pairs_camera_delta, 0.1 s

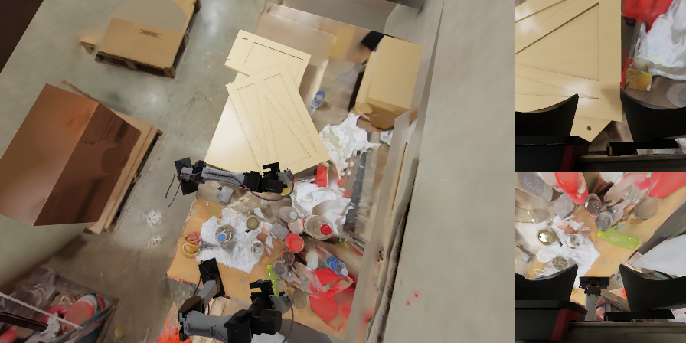R 29 520 868, 44 -1 90, 31 94 -14, 87. L 99 7 1066, 60 -36 71, 36 92 16, 87. Camera 1239, 0 -16 -99

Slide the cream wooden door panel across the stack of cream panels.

R: position x=+0 y=+0 z=+0 | L: position x=+6 y=+8 z=+6 rotation rx=+0.4 ry=+1.6 rz=-1.4 grip=+1
